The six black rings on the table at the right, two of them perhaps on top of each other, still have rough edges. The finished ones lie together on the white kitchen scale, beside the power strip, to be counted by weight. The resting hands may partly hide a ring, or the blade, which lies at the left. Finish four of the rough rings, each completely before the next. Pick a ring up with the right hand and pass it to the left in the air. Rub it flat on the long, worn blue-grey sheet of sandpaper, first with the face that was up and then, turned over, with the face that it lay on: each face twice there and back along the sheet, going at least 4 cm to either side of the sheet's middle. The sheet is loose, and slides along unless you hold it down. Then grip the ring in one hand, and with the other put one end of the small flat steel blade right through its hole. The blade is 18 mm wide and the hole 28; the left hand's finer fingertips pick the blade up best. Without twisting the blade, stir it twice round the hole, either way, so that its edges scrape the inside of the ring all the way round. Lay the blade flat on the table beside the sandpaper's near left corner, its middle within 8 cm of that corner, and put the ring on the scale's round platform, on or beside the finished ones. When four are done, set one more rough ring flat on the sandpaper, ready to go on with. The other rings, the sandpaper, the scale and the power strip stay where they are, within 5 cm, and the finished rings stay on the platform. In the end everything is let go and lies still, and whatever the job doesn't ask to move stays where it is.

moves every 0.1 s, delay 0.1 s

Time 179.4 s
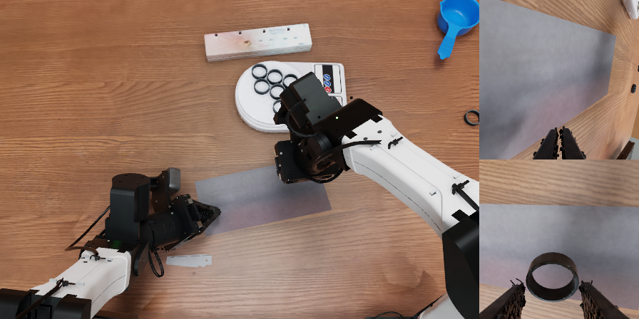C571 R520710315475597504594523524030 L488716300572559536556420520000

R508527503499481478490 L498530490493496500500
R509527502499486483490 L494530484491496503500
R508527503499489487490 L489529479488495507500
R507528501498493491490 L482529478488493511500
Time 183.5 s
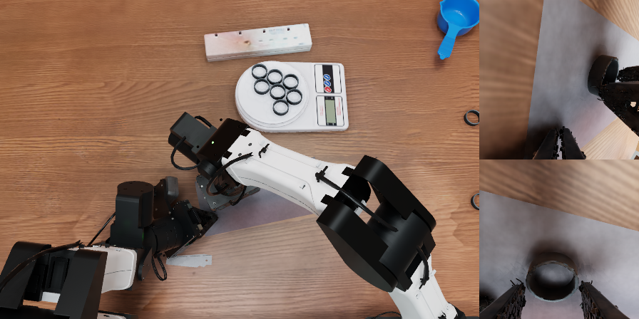C571 R498724310500600501589500545030 L486724299569563536556422528000

R558502514501501493490 L471540472485490518500
R555501513501501492490 L471539472486490518500
R557500515502501491490 L471539472486490518500
R559502516503500492490 L471540472485490518500
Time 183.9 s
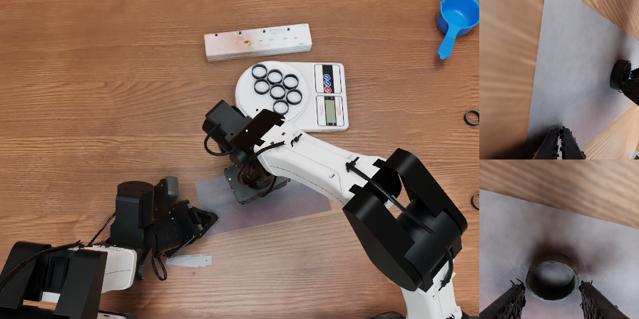C571 R508724312499600499589502546030 L486724299568563536556422528000

R555501515503501492490 L471540472485490518500
R568500521503502492490 L471540472485490518500
R577500521502502492490 L471540471485490518500
R564497519503502491490 L471540471485490518500
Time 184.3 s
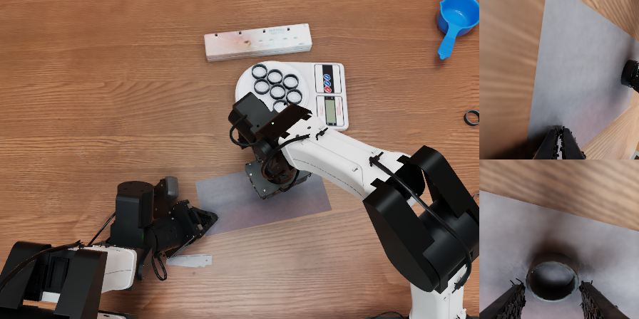C571 R516724314498600498589503546030 L486724299568563536556422528000

R541496510502501495490 L471540471485490518500
R507494503502500499490 L471540471485490518500
R481492494500499504490 L471540471485490518500
R481492495500500505490 L471540472485490518500
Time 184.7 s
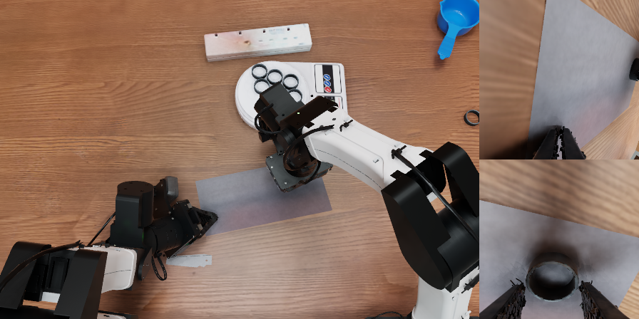C571 R524724317499600499589501545030 L486724299568563536556422528000

R472492492500501506490 L471540472485490518500
R463491489498501506490 L471540471485490518500
R454490487498501507490 L471541471485490518500
R452491489498502507490 L471541471485490518500
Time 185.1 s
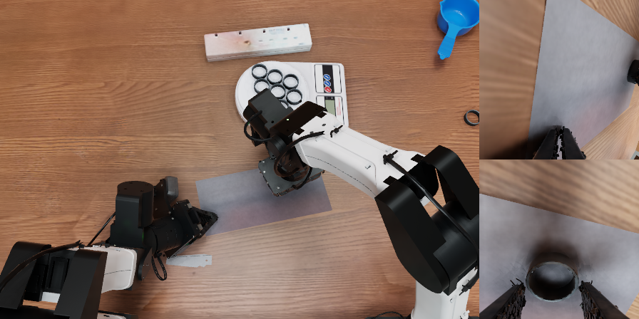C571 R519724314500600500588500547030 L486724299568563536556422528000

R460492494499504505490 L471540471485490518500
R463493496500505504490 L471539472486490518500
R463494496500505504490 L471540472486490518500
R461495495500504504490 L471540472485490518500
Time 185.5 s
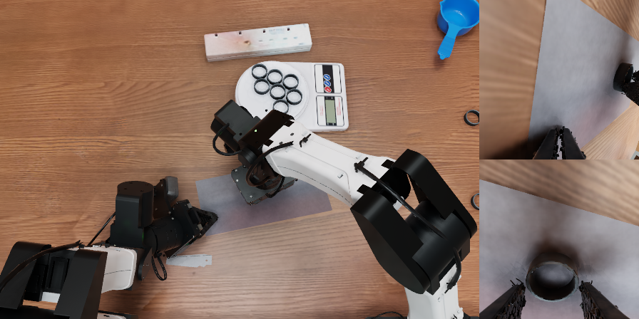C571 R507724311499600499588501548030 L486724299568563536556423529000

R461495494499504504490 L472539473486490518500
R459494493499504504490 L472539473486490518500
R458495491498504505490 L472540472485490518500
R457496490498503505490 L471539472486490518500
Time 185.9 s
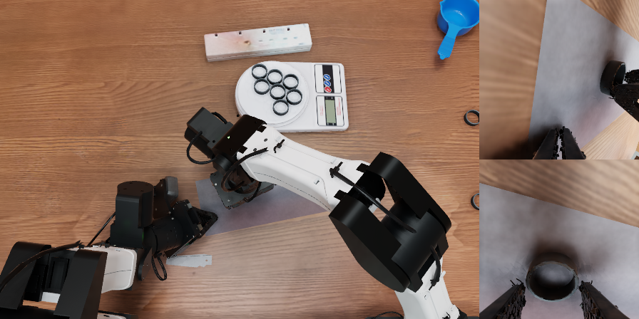C571 R498724310500600500588500547030 L486724299568563536556423528000

R461496491498503505490 L471539472486490518500
R463496491498503505490 L472540472485490518500
R486500496499503501490 L472540473485490518500
R508501501499503497490 L471540472485490518500
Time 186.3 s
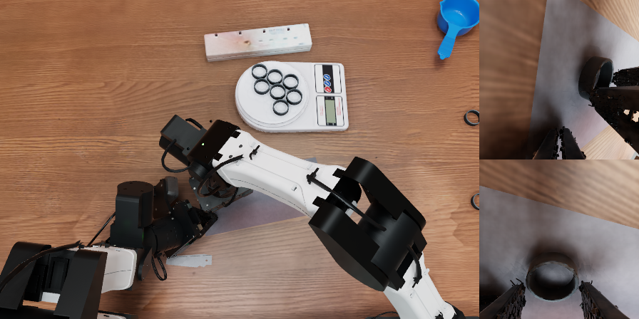C571 R491724308500600501589499546030 L486724299568563536556423528000

R525503505500502493490 L471540471485490518500
R526504505500502493490 L471540471485490518500
R538504508500502493490 L471540471485490518500
R552504512500502493490 L471540471485490518500
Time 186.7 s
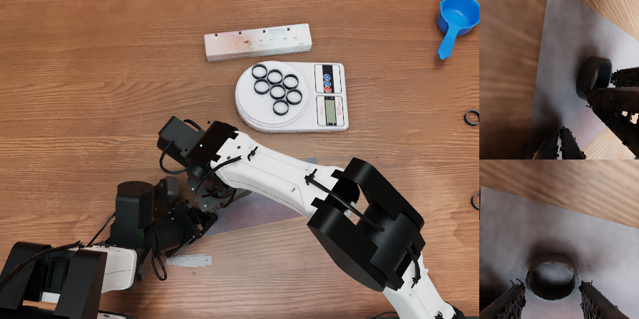C571 R491724308499600501588500547030 L486724299568563536556423528000

R564503515500502492490 L471540471485490518500
R554501514500502492490 L471540471485490518500
R553500514501501492490 L471540471485490518500
R555502515502500492490 L471540471485490518500
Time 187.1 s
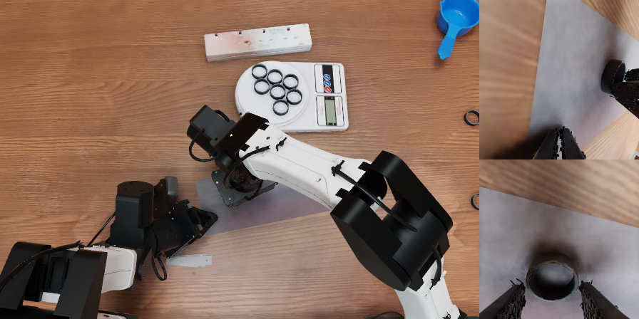C571 R502724311499600499589502546030 L486724299568563536556422528000

R561502516503501492490 L471540472485490518500
R552501515503502492490 L471540472485490518500
R549501513503501491490 L471541471485490518500
R544503512502501492490 L471541471485490518500
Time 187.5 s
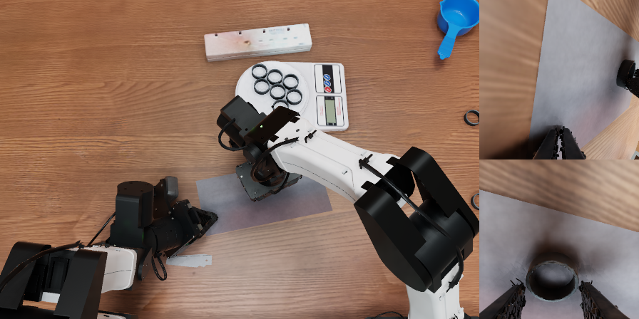C571 R512724313498600499589502546030 L486724299568563536556422528000

R545502512502502491490 L471540472485490518500
R543502512503502491490 L471539472486490518500
R541502511503503491490 L471540472486490518500
R539500510503503491490 L471540472485490518500
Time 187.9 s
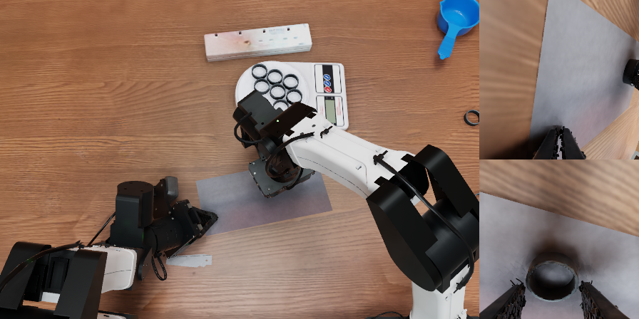C571 R517724315498600499588502547030 L486724299568563536556422528000

R537499509503503491490 L472539473486490518500
R535499509503503491490 L471539472486490518500
R534500509503503492490 L471540472485490518500
R533500509503503492490 L472540472486490518500
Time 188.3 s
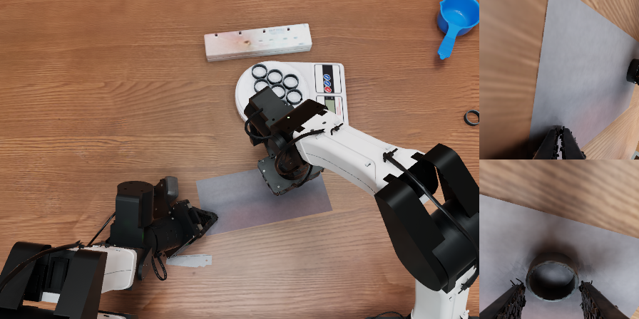C571 R521724316499600499588502548030 L486724299568563536556422528000

R531499508503503492490 L471540472485490518500
R529499507503503492490 L471539473486490518500
R526499506503504492490 L472539473486490518500
R525499506503504492490 L471540472485490518500
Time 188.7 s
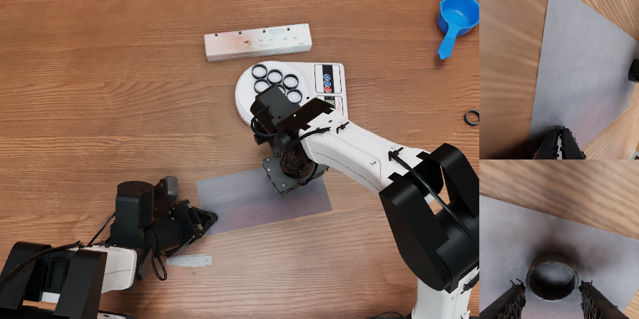C571 R523724316499600499588502548030 L486724299568563536556422528000

R500500500500500500490 L471539472486490518500
L471540472486490518500
L471540472485490518500
R503500500 L472539473486490518500
R503500500 L471539472486490518500
R503500500 L471540472485490518500
R502500499 L472540472485490518500
L472540472485490518500
L471540471485490518500
L471540472485490518500
L471540471485490518500
L471541471485490518500
R501498500 L471541471485490518500
R501496500 L471540472485490518500
R501490501 L475535475487491516500
R501484501501502499490 L479530477489492514500
R500476501 L488519482492496508500
R496469506503503501490 L498506489496500502500
R488465513505504507490 L502493492498501499500
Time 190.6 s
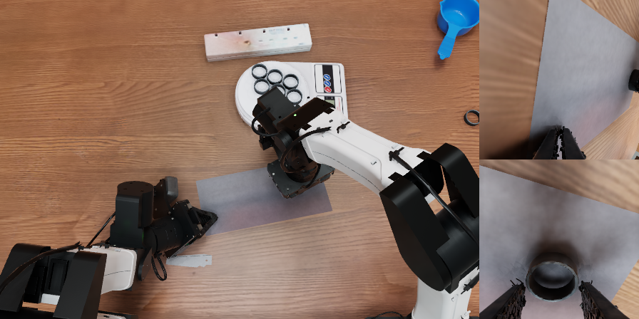C571 R527723313505600493588499548030 L486724299568564536557423529000

R483462516507506511490 L506480495500503497500
R482463514506508514490 L504471497503506500514
R481464512505510517490 L503462502508509503507
R479467510503511520490 L501465503514516509505
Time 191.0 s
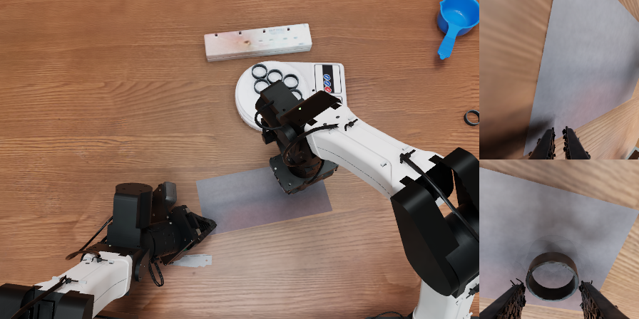C571 R527718314501600495590502543030 L486719294567568530560427533009

R478469508501512522490 L498473502518522515500
R478472506500512523490 L495484498519526520506
R478474503499512523490 L492489498521529523500
R479475500498511523490 L491492498522531523506
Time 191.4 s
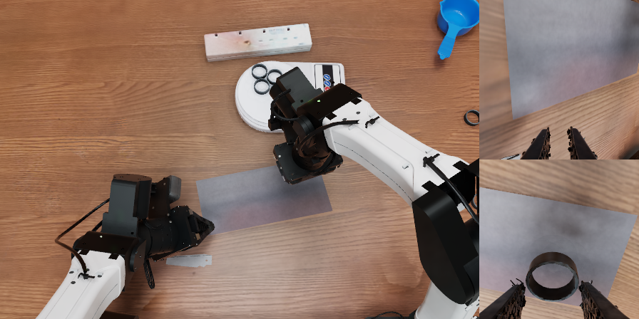C571 R524714316484599495593516533030 L484714291561576523576436510012

R479474500498511524490 L490494499521533524500
R479473500498510524490 L490495498520534523507
R479473500497510525490 L490495499518535522505
R478472499497509525490 L490495499517536521507
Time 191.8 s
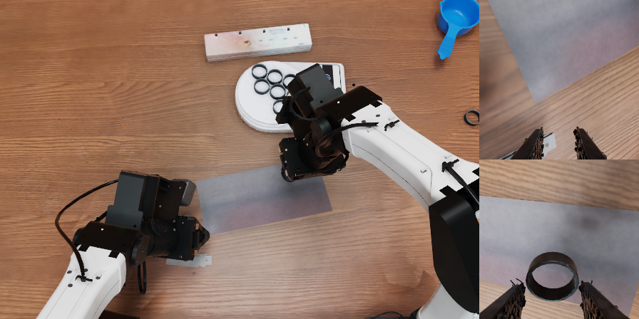C571 R521712316467594495592533522030 L481713287549586515586456475020

R478471499497509525490 L490496499516537521505
R478470499497508525490 L490497497513538520507
R479469499496507525490 L490498497511538520505
R480469499496506525490 L490498497510538519507
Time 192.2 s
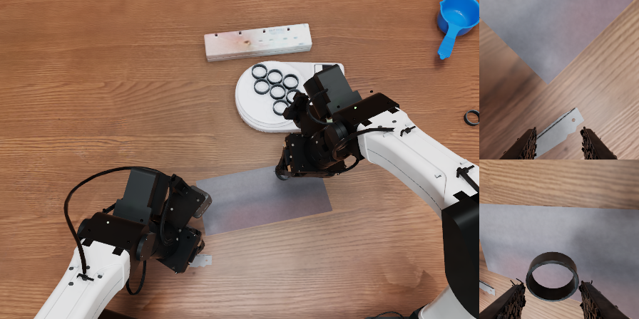C571 R518709316450586496585551512030 L478712285535593509577477441029

R480469499496506526490 L490498497509538518505
R480468498497505525490 L490498496507539518506
R481467497496504524490 L490499497506539517505
R482468497497503522490 L491499497504539516506
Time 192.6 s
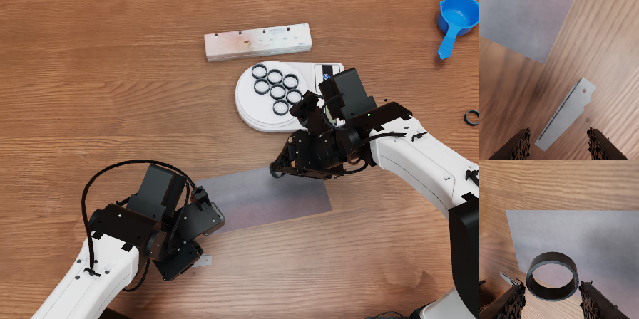C571 R515707316434575497575566504030 L475712282519598504551493414037

R484469498497502521490 L490499497503539516500
R486470498498501518490 L492499497502536514500
R487471498499501516490 L492500498502533513500
R489472499500500513490 L495505500501524509505
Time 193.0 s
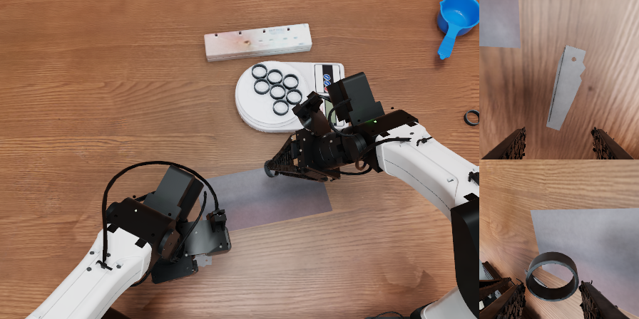C571 R512705316425566497566575500030 L472713279505600500517499401040

R491474499500500511490 L497509502501516506505
R492475500501499510490 L498507502501509503500
R492476501502499509490 L499505500500505502500
R493477501502499508490 L499504498499503501500
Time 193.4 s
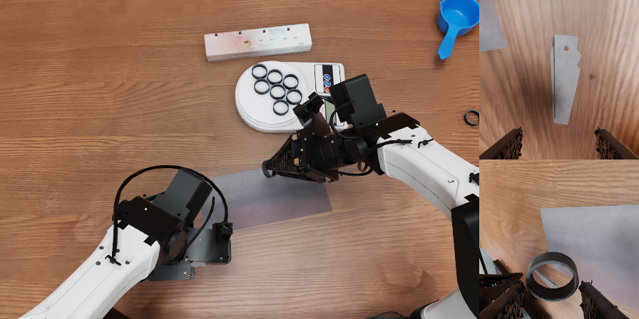C571 R511704316423563497563577498030 L471714280500600500504500400045

R493478501502499507490 L500504497
R495481501502499506490 L500503498
R496487502502499504490 L500503498
R497493502 L500503498
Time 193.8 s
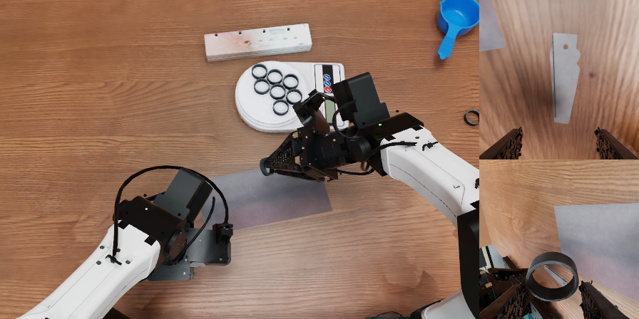C571 R510700315419559497559581499030 L471714280499600500503500400045

R498496502 L500503498
R499497503 L500502497
R499498502 L499502497
R499498502 L499502497
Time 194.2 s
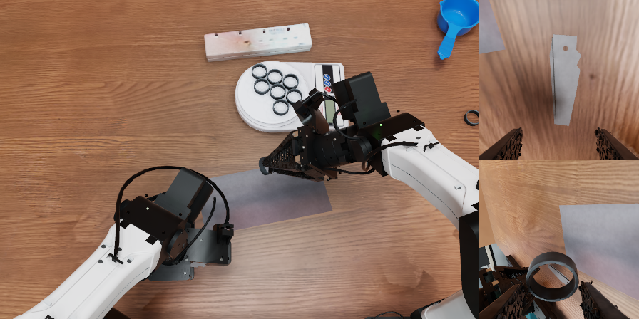C571 R510699315419558497558581499030 L471714280499600500502500400045

R499498503 L499501498
R499498503
R500498502
hold
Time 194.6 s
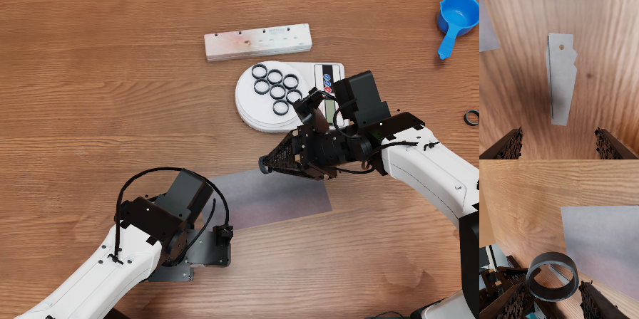C571 R510698316419558497558581500030 L471715279499600500502500400045

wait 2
L500507500
L500514501
L500521500
L499523498
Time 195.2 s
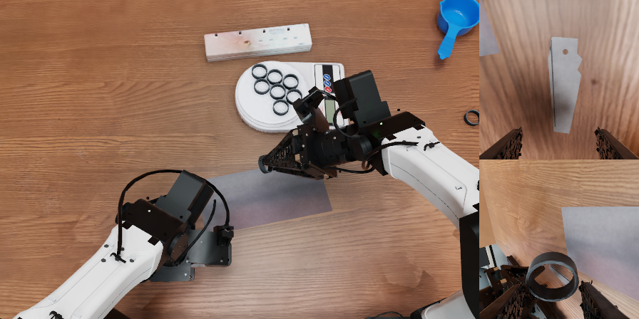C571 R510698316419558497558582500030 L471719280500600501502501400045

L499521498
L499518498
L499510499
L499504498
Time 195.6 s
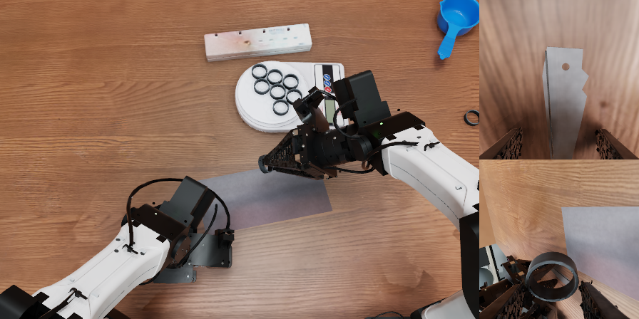C571 R510698316419558497558582500030 L471724280499600500502500400045

L500502499
L500502499
L500502499
L499502499
L499502499
L499502499
L500502499500501500460
L500502499500501500460
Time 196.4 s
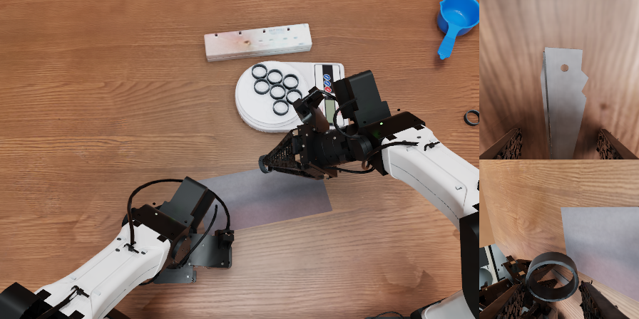C571 R510698316419558497558581500030 L471725280499600500502500400021

L499502498499501500479
L499502499500500501484
L499502499500500501484
L499502499500500501484
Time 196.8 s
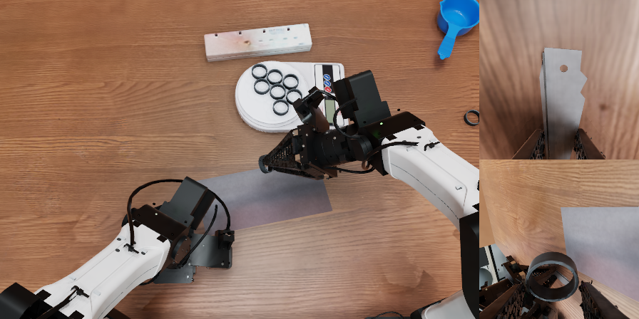C571 R510698316419558497558581500030 L471725280499600500502500400017

L499494499
L499486499
L504475508500499496490
L512466521502499491490
L527469543503498480490
L535477554502498471490
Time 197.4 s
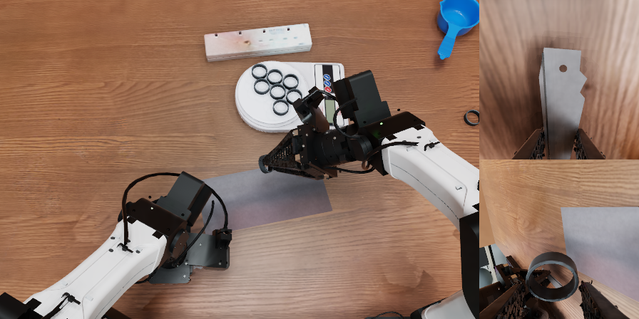C571 R510698316419558497558581500030 L472718282504600497503496400017

L540485558500499465490
L545486560500501461490
L547484561503502459490
L548481561505503458490
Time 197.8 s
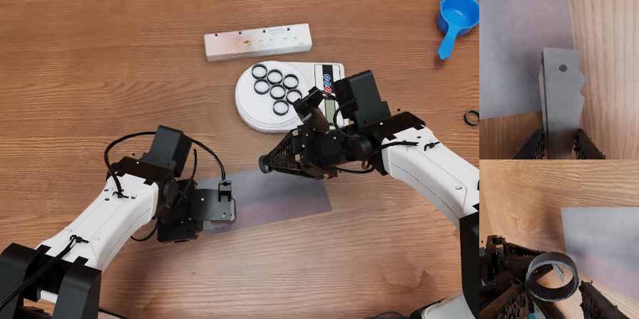C571 R510698316419558497558581500030 L482718300536593496506494400017

L543480551506503462490
L537479544507502467490
L530477530505501476490
L525476522503501483490
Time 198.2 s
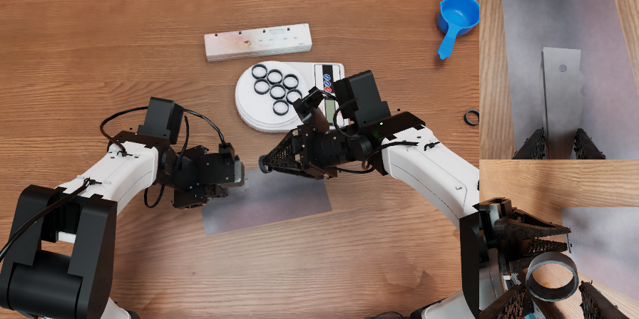C571 R510698316419558497558581500030 L492717312561579500503497400017

L520476516502500489490
L518477513502500492490
L514482510501499494490
L511484510502500495490
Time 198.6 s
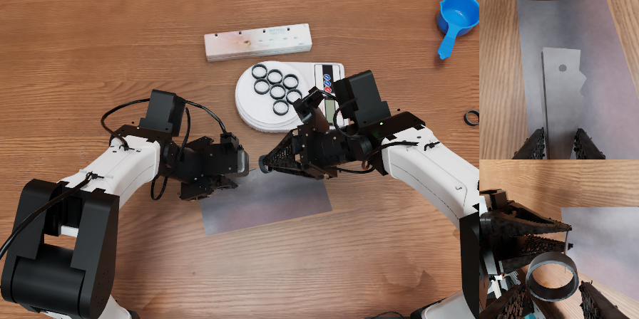C571 R510698316419558497558581500030 L496713314567574500503498400017

L509485510502499496490
L508486511503500496490
L508486511503500496490
L507486511503500496490
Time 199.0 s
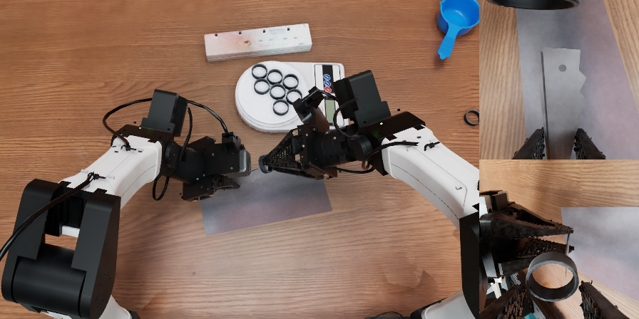C571 R510698316419558497558581500030 L497712315568573500503497400017

L506488508502500497490
L504493504
L502496502
L501498501
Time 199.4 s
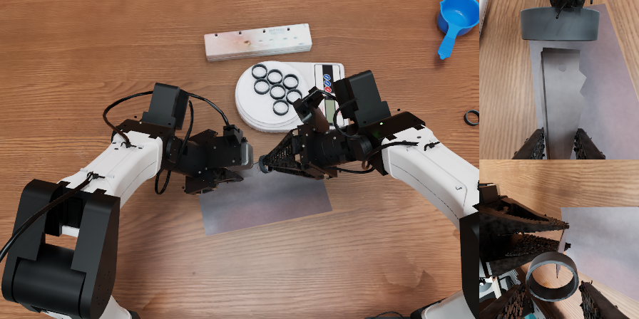C571 R510698316419558497558581500030 L499710317570571501503499400017

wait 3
L501498500
L502497500
L503495500
L504493500
